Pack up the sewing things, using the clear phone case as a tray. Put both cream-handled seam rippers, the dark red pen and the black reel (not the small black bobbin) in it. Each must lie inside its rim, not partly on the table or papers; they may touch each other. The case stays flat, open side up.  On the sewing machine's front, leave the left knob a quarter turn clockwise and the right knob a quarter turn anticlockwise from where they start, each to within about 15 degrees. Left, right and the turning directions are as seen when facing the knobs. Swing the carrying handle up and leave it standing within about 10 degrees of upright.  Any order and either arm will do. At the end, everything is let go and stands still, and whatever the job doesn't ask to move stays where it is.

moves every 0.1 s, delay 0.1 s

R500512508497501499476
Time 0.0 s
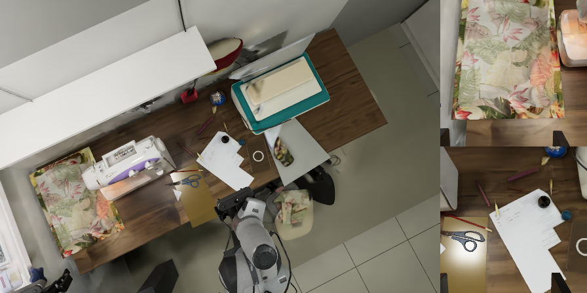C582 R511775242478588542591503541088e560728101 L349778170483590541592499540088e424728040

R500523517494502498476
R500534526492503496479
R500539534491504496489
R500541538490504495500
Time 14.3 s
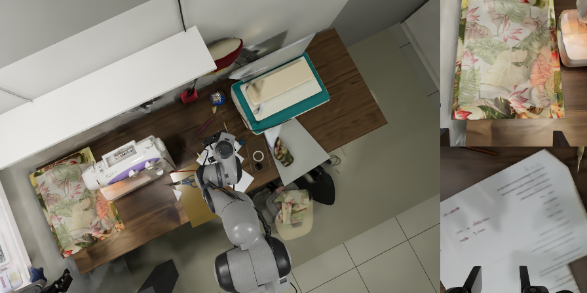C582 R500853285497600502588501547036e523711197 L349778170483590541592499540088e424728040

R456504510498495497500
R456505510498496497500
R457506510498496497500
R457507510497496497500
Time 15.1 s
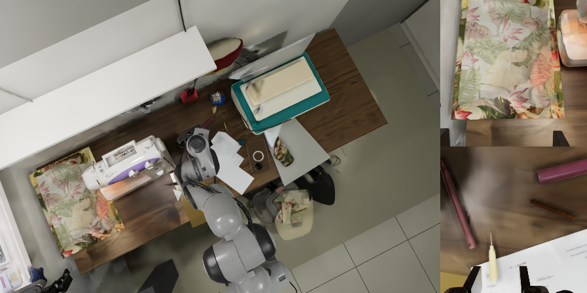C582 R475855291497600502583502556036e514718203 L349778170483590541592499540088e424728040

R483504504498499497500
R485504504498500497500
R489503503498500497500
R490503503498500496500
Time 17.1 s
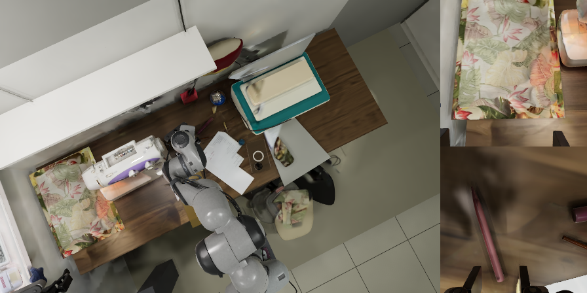C582 R464858293500600500580500560036e509723207 L349778170483590541592499540088e424728040

hold
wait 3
R493503502497497504500
R488506504494493507500
R483510505491489511500
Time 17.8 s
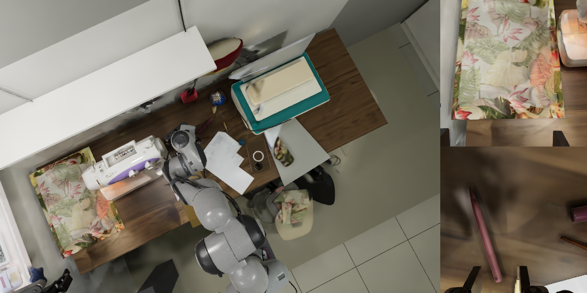C582 R464858293500600499579501561036e509724209 L349778170483590541592499540088e424728040

R480513507489487514500
R482522508491490513500
R484530509494493510500
R486528506496496507500
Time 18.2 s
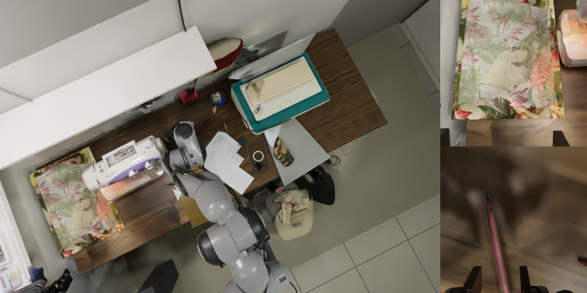C582 R460863295492599490572513568036e510729214 L349778170483590541592499540088e424728040

R488523503497498506500
R489514503499499505500
R491508503500499505500
R493504504500499505500
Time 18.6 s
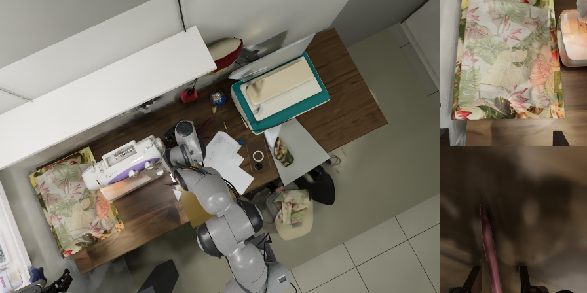C582 R459870295492599487572515568036e509734218 L349778170483590541592499540088e424728040

R493504503500499505500
R494504503500499505500
R494505502500499505500
R494505502500499505500
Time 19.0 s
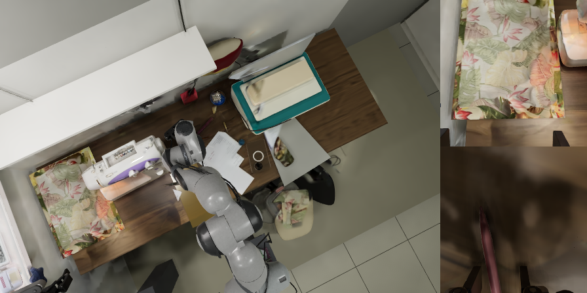C582 R459870295492599488571515569036e509734218 L349778170483590541592499540088e424728040

R494505502500499505500
R494505502500499505500
R494505501500499505500
R494505501500499505463
R495505501500500504463
R496505501500500503467
R495505500500500502477
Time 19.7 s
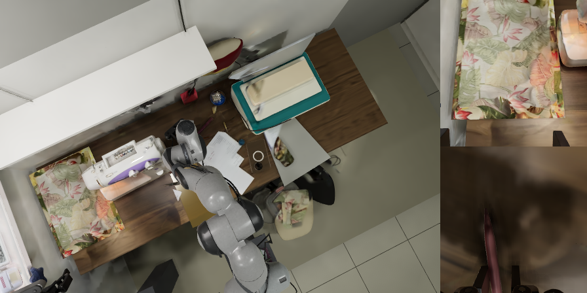C582 R458870296489599487571517569012e510735219 L349778170483590541592499540088e424728040

R496505499500500502488
R496504499501500501491
R498504499501500501491
R499504499500500501491
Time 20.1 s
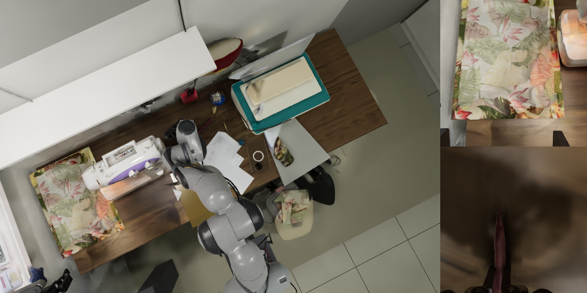C582 R457870296488598487570518569008e510735219 L349778170483590541592499540088e424728040

R500500500
hold
hold
hold
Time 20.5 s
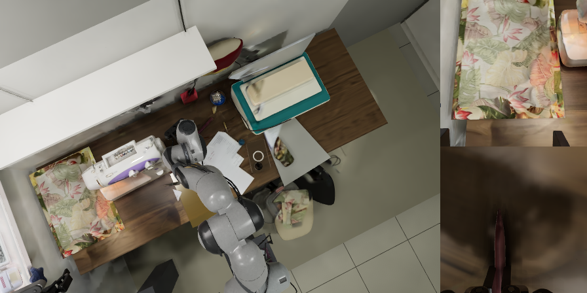C582 R457870296487598487570518569009e510734219 L349778170483590541592499540088e424728040

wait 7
R500500499501500499491
R501481499
R503463499
R516451501502502497491
R530441502503504496491
R546447501503507493491
R557457497503509492491
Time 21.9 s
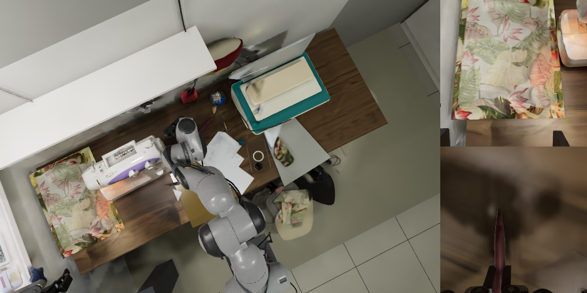C582 R459862300487599491571516569009e512731216 L349778170483590541592499540088e424728040

R563467493503509490491
R564474490504509490491
R563478488504509491491
R561479488505508492491
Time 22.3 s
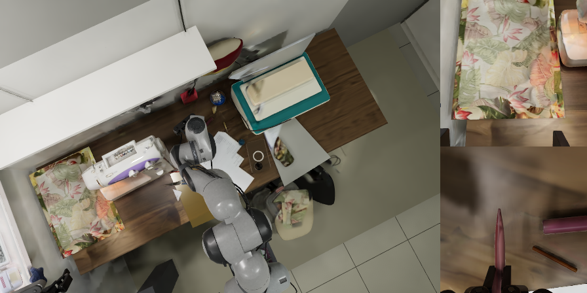C582 R475858301492600494577510563009e515725212 L349778170483590541592499540088e424728040

R561481486505508492491
R560481485505507493491
R559482484504509494491
R559482483503510495491
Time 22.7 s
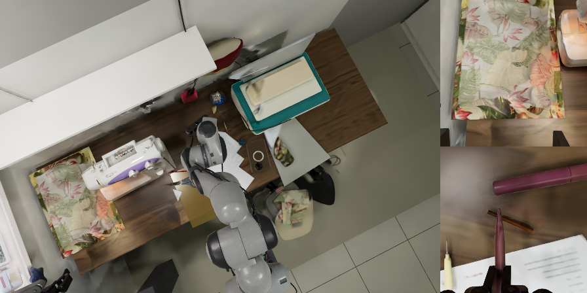C582 R490858300497600498581504559009e519721210 L349778170483590541592499540088e424728040

R558483483502511496491
R558483482502511497491
R557484482502511497491
R556485481502511498491
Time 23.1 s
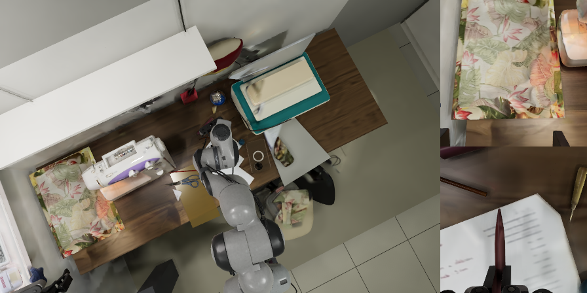C582 R505858298499600498586502551009e523719207 L349778170483590541592499540088e424728040

R554485481502511498491
R553485480502511499491
R552485480501511499491
R551486480501511499491
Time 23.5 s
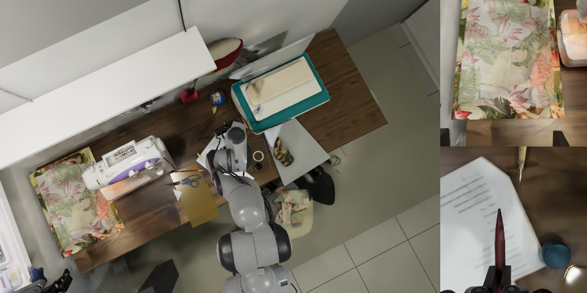C582 R521859295500600499590500543009e527717206 L349778170483590541592499540088e424728040

R550486480501511500491
R549487480502510500491
R548487479502509500491
R548488479501509501491
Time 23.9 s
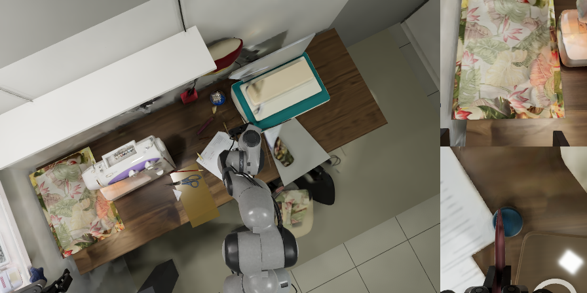C582 R536860292501600499594499533009e531716205 L349778170483590541592499540088e424728040

R533486482501506501491
R530486484501506501491
R526486485502505501491
R525486485502505501491
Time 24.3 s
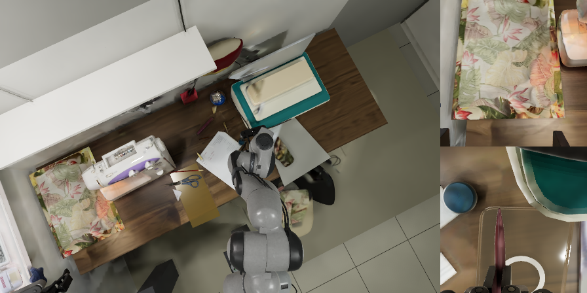C582 R546860290501600499596500527009e534715204 L349778170483590541592499540088e424728040

R520486486502504501491
R518486487501504500491
R515485488501503500491
R514485488501503500491
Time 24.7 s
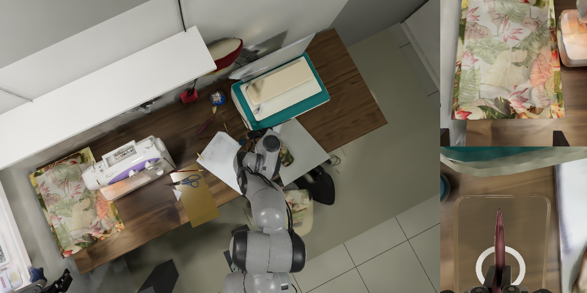C582 R552861288501600499597499524009e536715204 L349778170483590541592499540088e424728040

R513486488501503501491
R512486488
R512486489
R511486489502502501491
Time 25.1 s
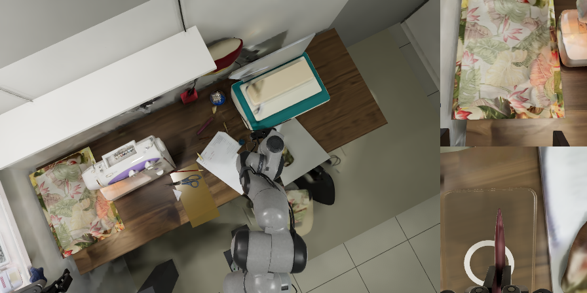C582 R556861287501600499598500522009e537715204 L349778170483590541592499540088e424728040

R511486489
R508486490
R505485490
R502485491
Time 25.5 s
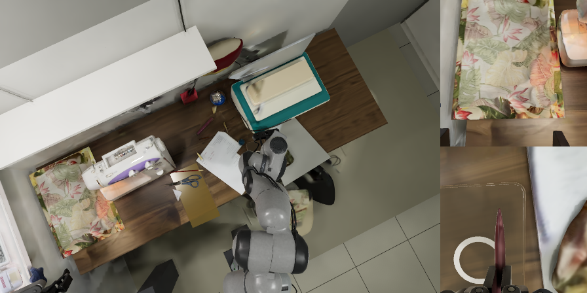C582 R558861287501600499598500521009e538715204 L349778170483590541592499540088e424728040

R501485491
R501485491
R501485491
R501485492
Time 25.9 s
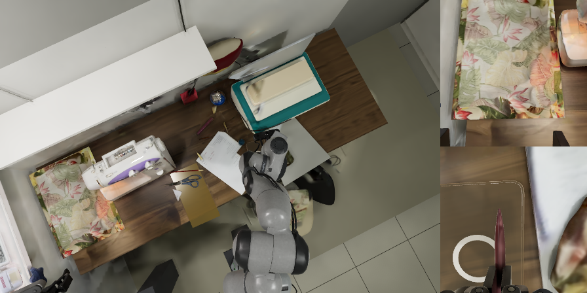C582 R558861286500600499598500521009e538714203 L349778170483590541592499540088e424728040

R500487495
R499492497
R499496499
hold
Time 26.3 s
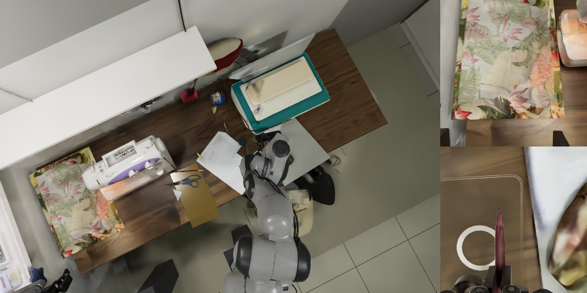C582 R558857284500600501598500520009e538712200 L349778170483590541592499540088e424728040

R499503501
R500503502
R500503502
R500503502
R500503502
R501503502
R501503502
R501502502
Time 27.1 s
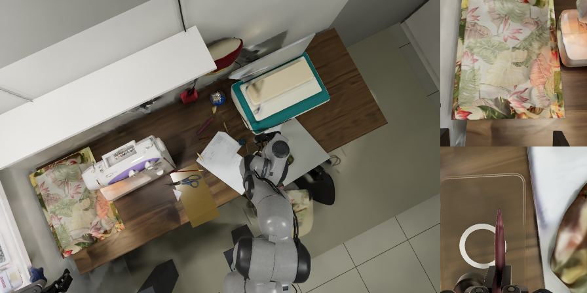C582 R558857284500600501598500521009e538712199 L349778170483590541592499540088e424728040

R501502503
R501501504
R501500504
R500500503
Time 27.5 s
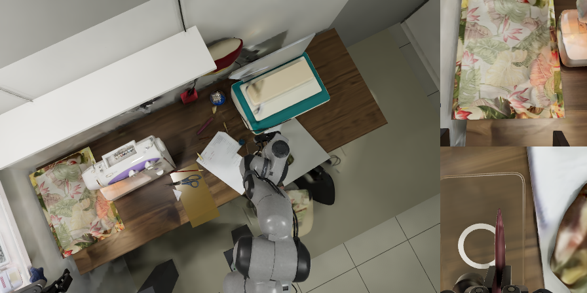C582 R558858284500600500598500521009e538712200 L349778170483590541592499540088e424728040

hold
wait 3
R500508500
R500517501
R500526502499500500491
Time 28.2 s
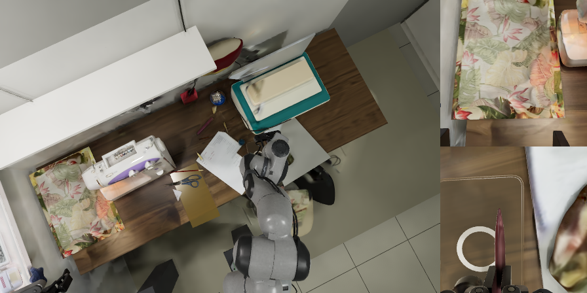C582 R558859285500600500598500520009e538713202 L349778170483590541592499540088e424728040

R500531504
R499528505
R499522505
R500515505
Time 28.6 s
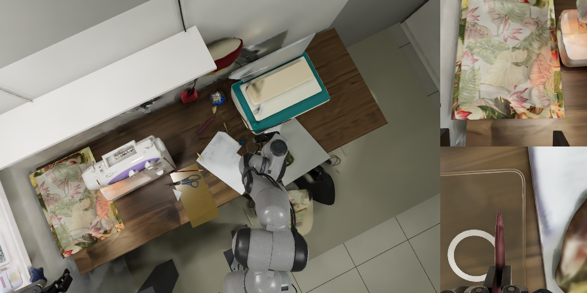C582 R558867284500600498598500520009e537716206 L349778170483590541592499540088e424728040

R500510505
R500506504
R500503503
R500502503501499501514
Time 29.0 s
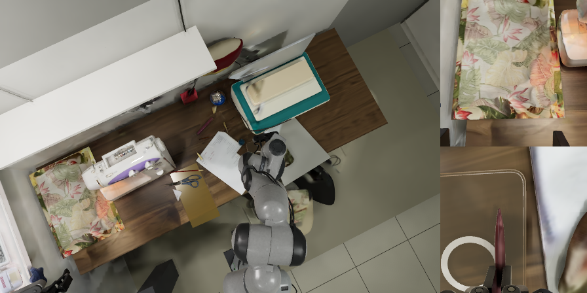C582 R559869285501600498598500520009e537718209 L349778170483590541592499540088e424728040

R500501503501499501508
R499499502501499501508
R499498502
R497480501
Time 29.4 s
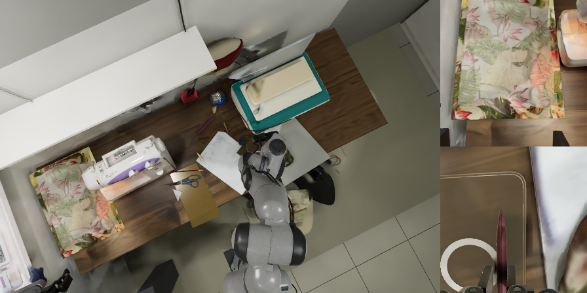C582 R558869285501600498598500521016e537718208 L349778170483590541592499540088e424728040

R495462501
R483454498501498501513
R470451493500496500513
R459461489499494500510
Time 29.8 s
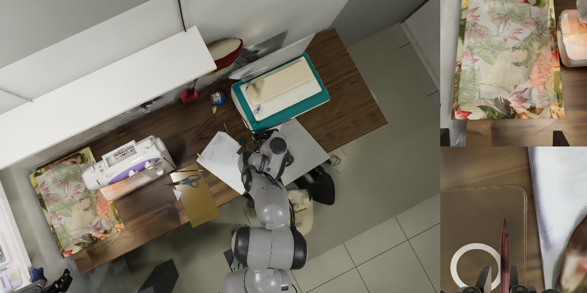C582 R556861289500600501597500523029e536716205 L349778170483590541592499540088e424728040

R452473484498493499500
R451483481498493499500
R452488481498493499500
R454489481498494499500
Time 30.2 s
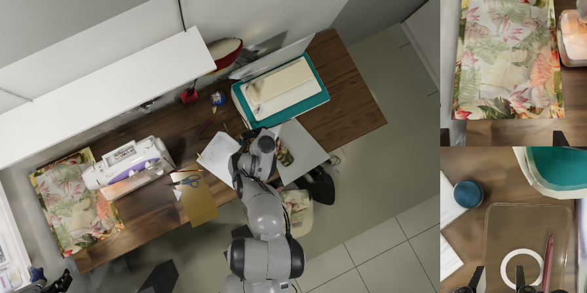C582 R540856289499600501595501531030e533712200 L349778170483590541592499540088e424728040

R455489482498494499500
R456490482498494499500
R456491483498494498500
R456493483499494498500
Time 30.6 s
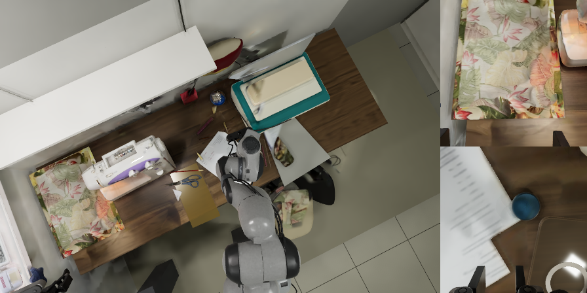C582 R525855287499600500593501538030e529712198 L349778170483590541592499540088e424728040

R456494484499494498500
R457495484499493498500
R458496486499493498500
R458498487499494498500
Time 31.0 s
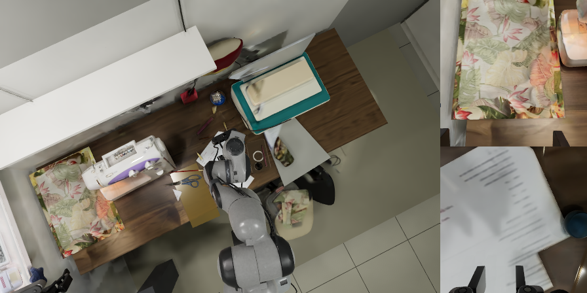C582 R510855285499600500589501545030e526712198 L349778170483590541592499540088e424728040

R458500489499494498500
R458502492499494498500
R458504494499494498500
R472504497499496498500
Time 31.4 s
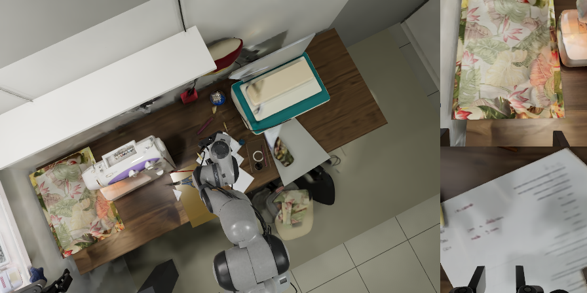C582 R496855282498600500586502552030e522712197 L349778170483590541592499540088e424728040

R475505498499496497500
R478505499500497497500
R478505499500497497500
R483503499500498497500
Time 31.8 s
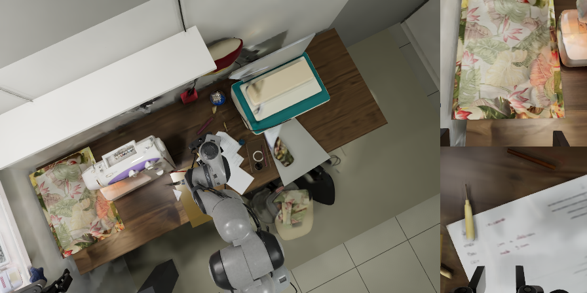C582 R488857282498600500583502556030e519713199 L349778170483590541592499540088e424728040

R486503499500498498500
R488502500
R490502500500499498500
R490502500
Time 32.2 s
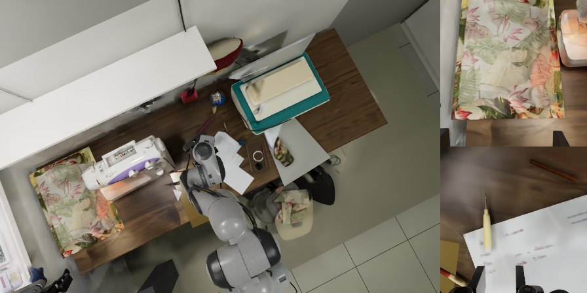C582 R483858282498600499582502558030e517714200 L349778170483590541592499540088e424728040

R491502500500499497500
R491502499
R492501499500499498500
R492501499
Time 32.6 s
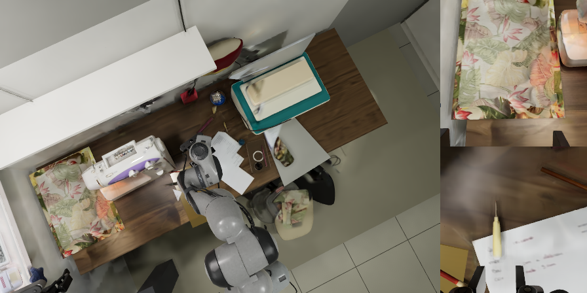C582 R480859282498600500581502559030e516715200 L349778170483590541592499540088e424728040

R496500499
hold
hold
hold
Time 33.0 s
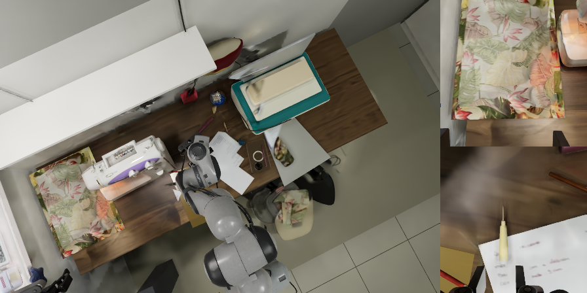C582 R478859282498600500580502560030e516716201 L349778170483590541592499540088e424728040

hold
R497507504
R494514509
R492522512
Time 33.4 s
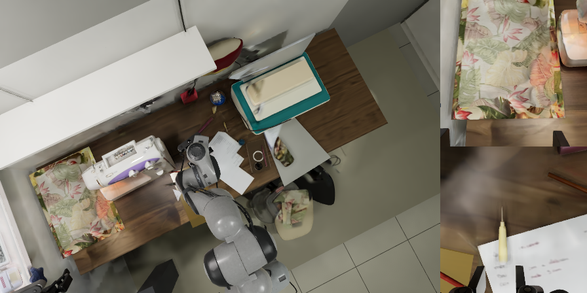C582 R478860282499600500581501559030e515717202 L349778170483590541592499540088e424728040

R491527514499499499500
R493525511
R495521509
R497515506
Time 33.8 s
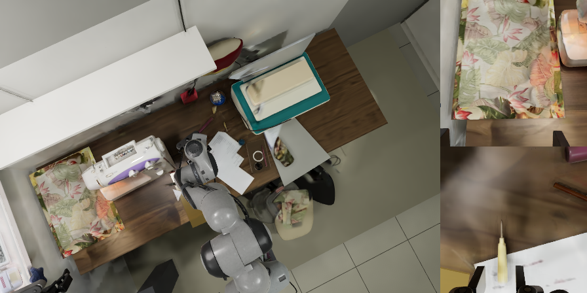C582 R476867284500600498580501560030e513721206 L349778170483590541592499540088e424728040

R498511505
R499507505
R499506504
R499505504
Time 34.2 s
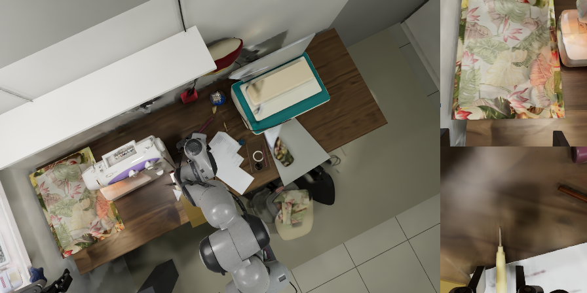C582 R476869285501600497580501560030e512723209 L349778170483590541592499540088e424728040

R499504504
R499503504
R499502504
R499501504
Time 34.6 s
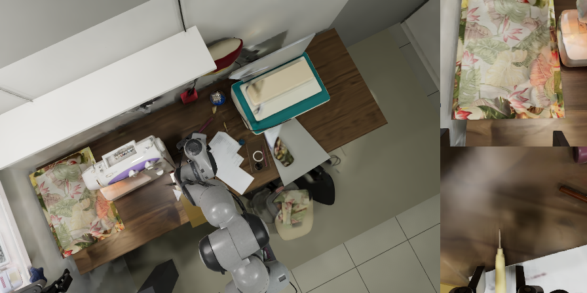C582 R476870285501600497580501560030e512723209 L349778170483590541592499540088e424728040

R499501503
R500501502502500500470
R500501501501500500470
R501500500501500500474
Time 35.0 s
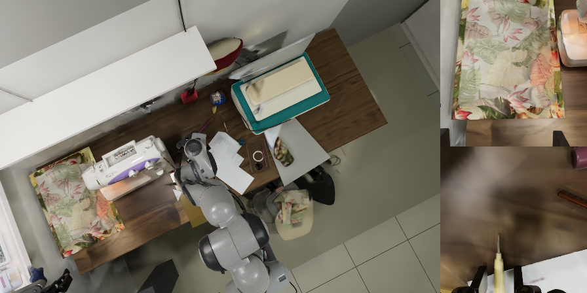C582 R476870286500600499580500560016e512724209 L349778170483590541592499540088e424728040

R501500499500500500484
R501500498500500500491
R501500498500500500491
R501500498500500500491
R501500498
R501500498
R501500498
R501500498
R503482498
R504465498
R515453498500502500491
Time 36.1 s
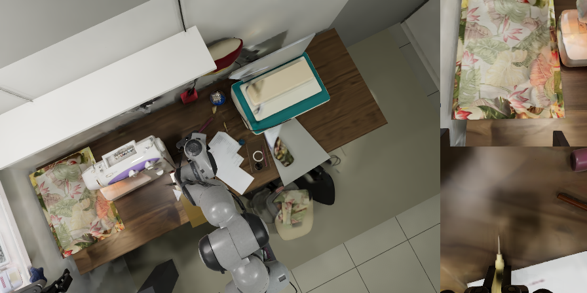C582 R475869287500600500580500560009e512722208 L349778170483590541592499540088e424728040

R527445496499504499491
R540454492498506499491
R548466490497507499491
R551477488497508500491
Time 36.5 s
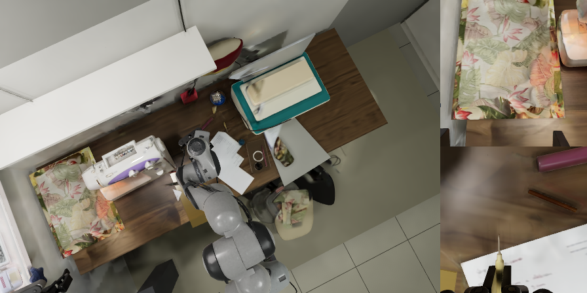C582 R483858288500600502583499556009e516717203 L349778170483590541592499540088e424728040

R551484488497508500491
R550487488497507501491
R548487489498507501491
R547488491498507502491
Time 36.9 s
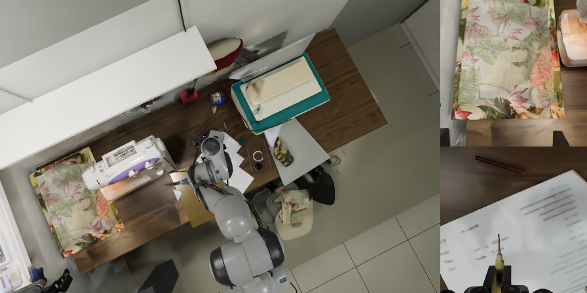C582 R498856287502600501588498548009e521714200 L349778170483590541592499540088e424728040

R546489492499506502491
R545491493499506502491
R544492493499506503491
R543494494500506503491
